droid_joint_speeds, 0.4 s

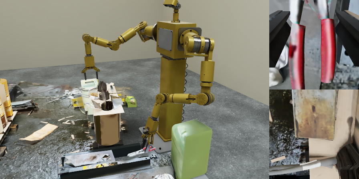R joints -33 76 98 -51 -5 113 96, 564 -371 510, -5 -7 -100, -99 15 4, 90. L joints 85 73 -48 -85 1 70 -64, 356 393 216, 30 4 -95, 8 -100 -1, 45. Camera 896 1678 1161, -32 -88 -34, -94 34 0

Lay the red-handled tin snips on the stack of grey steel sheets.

[0.00, 0.00, 0.00, 0.00, 0.00, 0.00, 0.00, 0.00, -0.42, -0.20, 0.12, -0.80, -0.52, 0.71, 0.66, 1.00]
